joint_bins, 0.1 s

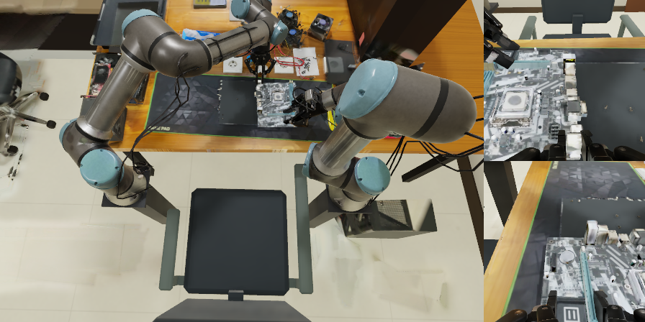R joints 70 -92 153 -132 -47 62, 299 -192 42, 1 72 -69, 100 1 2, 41. L joints 44 -33 50 -72 -122 -36, 467 -81 47, -72 -1 -70, -1 100 -1, 19. Camera -273 -15 1066, 34 0 -94, 2 -100 1

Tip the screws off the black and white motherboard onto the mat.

127 128 128 129 128 127 3 128 129 128 129 128 128 1
